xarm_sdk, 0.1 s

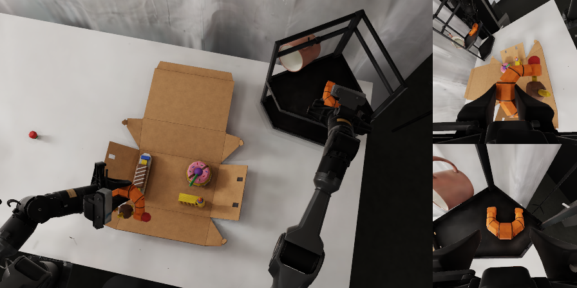R 581 -398 220, 69 -9 -71, -13 -99 1, 98. L 250 94 230, 44 -65 -62, -85 -7 -53, 35. Camera 122 -165 1272, 27 6 -96, 21 -98 0
right.set_servo_cartesian([581.2, -398.3, 220.3, 179.6, -44.4, -7.0])
right.set_gripper_position(838)
left.set_servo_cartesian([250.1, 94.2, 229.6, -139.3, -35.6, -112.0])
left.set_gripper_position(301)

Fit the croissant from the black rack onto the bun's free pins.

right.set_servo_cartesian([583.2, -398.6, 219.5, 179.5, -44.6, -7.0])
right.set_gripper_position(847)
left.set_servo_cartesian([250.0, 94.3, 229.5, -139.4, -35.6, -112.0])
left.set_gripper_position(0)
